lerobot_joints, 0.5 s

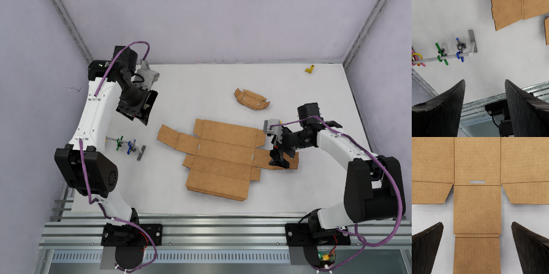R joints 6 84 48 -36 -44 -64, 271 -181 68, 16 71 -69, 98 -21 0, 85. L joints -7 99 106 -82 4 17, 328 268 216, 25 -11 -96, -41 -91 0, 49. Camera -167 21 946, 50 4 -87, 0 -100 -4
{"right_j1.pos": 6.4, "right_j2.pos": 84.1, "right_j3.pos": 48.3, "right_j4.pos": -35.5, "right_j5.pos": -43.7, "right_j6.pos": -64.2, "right_grip.pos": 99, "left_j1.pos": -6.7, "left_j2.pos": 99.3, "left_j3.pos": 106.0, "left_j4.pos": -81.7, "left_j5.pos": 3.8, "left_j6.pos": 17.1, "left_grip.pos": 58}

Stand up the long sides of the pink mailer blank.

{"right_j1.pos": 6.5, "right_j2.pos": 84.3, "right_j3.pos": 46.6, "right_j4.pos": -33.8, "right_j5.pos": -43.6, "right_j6.pos": -64.1, "right_grip.pos": 100, "left_j1.pos": -6.7, "left_j2.pos": 99.3, "left_j3.pos": 106.0, "left_j4.pos": -81.7, "left_j5.pos": 3.8, "left_j6.pos": 17.1, "left_grip.pos": 59}
